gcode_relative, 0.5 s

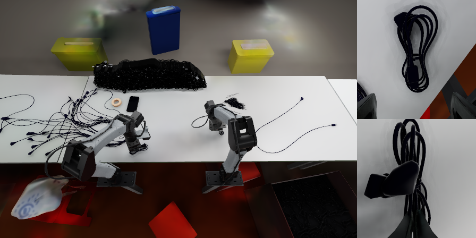R 298 -317 47, 1 -42 -91, -6 -91 42, 4. L 177 216 88, -8 3 -100, -90 -43 6, 67. Camera -158 -21 970, 50 -2 -87, -1 -100 2

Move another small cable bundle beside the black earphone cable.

T1 G91 G1 X-1.1 Y0.5 Z-0.6 A-0.1 B0.0 C0.0 S23.5
T2 G91 G1 X0.5 Y0.1 Z-0.1 A-0.1 B-0.2 C0.1 S67.7
